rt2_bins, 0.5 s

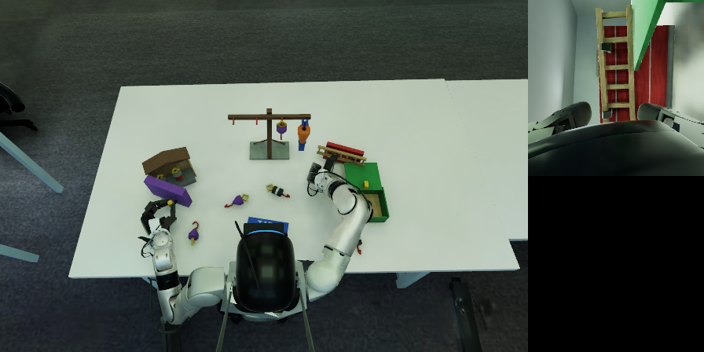R 429 -233 71, 83 -55 0, 1 1 -100, 44, tips -30 60 130, -31 111 124, -56 44 53. L 272 304 79, 85 -52 -7, 52 85 -2, 15, tips 22 72 121, 27 99 123, 53 41 49. Camera -126 -10 995, 48 1 -88, 0 -100 -2

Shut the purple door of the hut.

0 128 128 128 128 128 128 126 128 128 128 128 128 128 128 128 128 153 110 127 128 129 138 255 128 128 128 128 128 128 128 128 128
